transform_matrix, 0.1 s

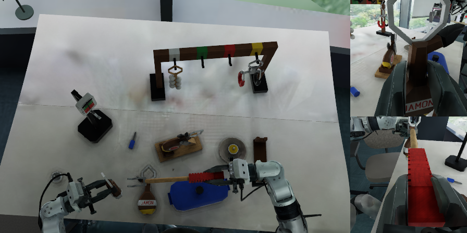R 249 -61 243, -12 97 -19, 99 13 1, 22. L 217 218 190, 48 -88 0, -87 -48 9, 21. Camera 73 27 1132, 37 1 -93, 6 -100 1
right matrix: -0.033 0.992 -0.122 0.249 0.184 0.126 0.975 -0.061 0.982 0.010 -0.187 0.243; gripper: 0.022
left matrix: 0.082 -0.874 0.479 0.217 0.041 -0.477 -0.878 0.218 0.996 0.092 -0.003 0.190; gripper: 0.021

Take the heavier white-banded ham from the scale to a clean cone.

right matrix: -0.031 0.993 -0.115 0.251 0.175 0.119 0.977 -0.062 0.984 0.010 -0.178 0.246; gripper: 0.000
left matrix: 0.033 -0.922 0.386 0.216 0.017 -0.385 -0.923 0.209 0.999 0.037 0.003 0.192; gripper: 0.006
